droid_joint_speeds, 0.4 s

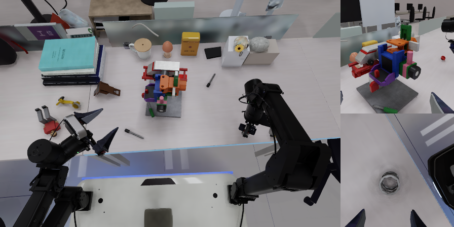R joints -6 95 70 -70 13 115, 262 -381 83, -14 -22 -97, -85 53 0, 46. L joints -2 38 18 21 46 -1, 244 162 250, 64 -77 0, -77 -64 -1, 86. Camera 32 -29 793, 39 -3 -92, -4 -100 1

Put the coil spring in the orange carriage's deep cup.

[-0.08, 0.04, -0.22, 0.26, 0.00, -0.10, 0.49, 0.00, 0.00, 0.00, 0.00, 0.00, 0.00, 0.01]
